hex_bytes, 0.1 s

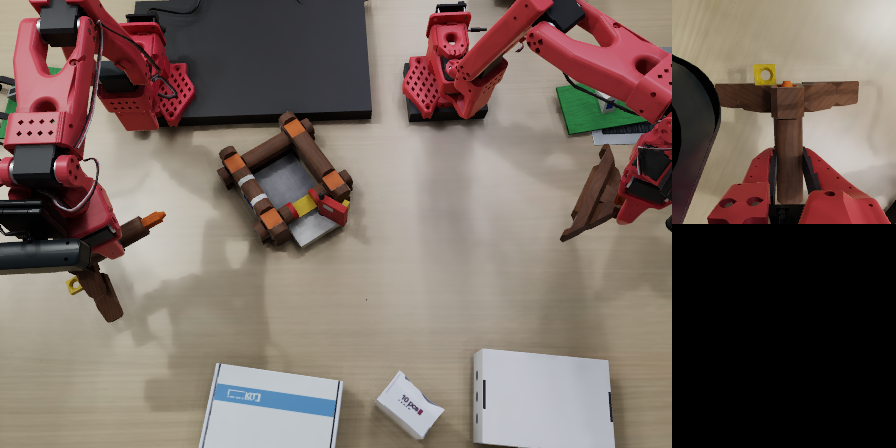R -235 552 192, 0 100 0, -46 0 89, 19. L 297 537 223, 9 99 -11, 50 5 86, 21. Camera 641, -1 93 36, 100 1 0

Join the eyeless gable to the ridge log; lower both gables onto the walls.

800800800800800800F307FD7D380380F7D4813E9C
